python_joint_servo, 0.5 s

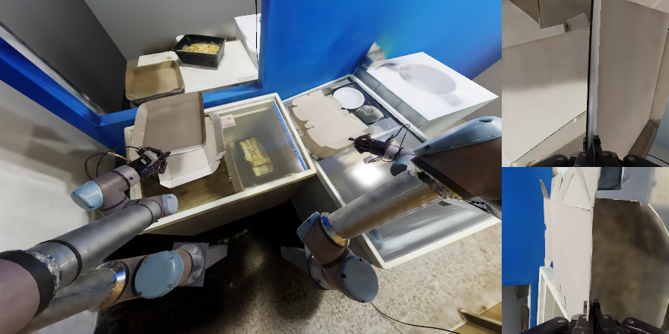R joints 35 -54 105 -128 -24 167, 634 -559 77, 70 61 -38, -30 -24 -92, 2. L joints 100 -90 149 -206 -113 85, 447 416 200, 82 -25 -51, 56 19 81, 3. Camera 99 15 749, 46 2 -89, 2 -100 -1
right.servo_j([0.609, -0.938, 1.828, -2.227, -0.412, 2.912])
right.gripper.move(0.002)
left.servo_j([1.753, -1.562, 2.606, -3.600, -1.967, 1.479])
left.gripper.move(0.003)

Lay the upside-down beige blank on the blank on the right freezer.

right.servo_j([0.611, -0.928, 1.883, -2.298, -0.413, 2.919])
right.gripper.move(0.000)
left.gripper.move(0.000)
